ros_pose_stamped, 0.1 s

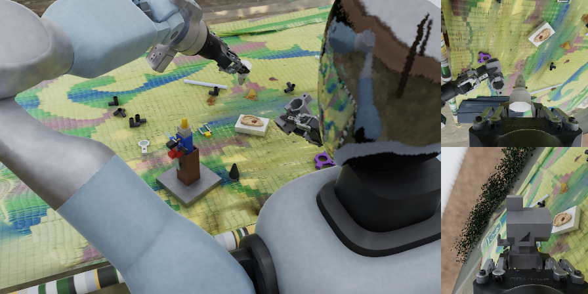R 535 -181 193, 89 37 -27, -5 -53 -85, 43. L 540 -49 388, 31 -70 -64, 95 20 23, 34. Camera -243 272 883, 71 -24 -66, -32 -95 0
right_pose: {position: {x: 0.5353, y: -0.1813, z: 0.1931}, orientation: {x: -0.751, y: 0.271, z: -0.446, w: 0.405}}
right_gripper: {position: 0.0430}
left_pose: {position: {x: 0.5400, y: -0.0491, z: 0.3878}, orientation: {x: 0.608, y: 0.673, z: -0.173, w: 0.384}}
left_gripper: {position: 0.0339}

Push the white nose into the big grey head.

right_pose: {position: {x: 0.5223, y: -0.1723, z: 0.2007}, orientation: {x: -0.743, y: 0.272, z: -0.435, w: 0.430}}
right_gripper: {position: 0.0000}
left_pose: {position: {x: 0.5285, y: -0.0696, z: 0.3857}, orientation: {x: 0.581, y: 0.685, z: -0.206, w: 0.389}}
left_gripper: {position: 0.0000}
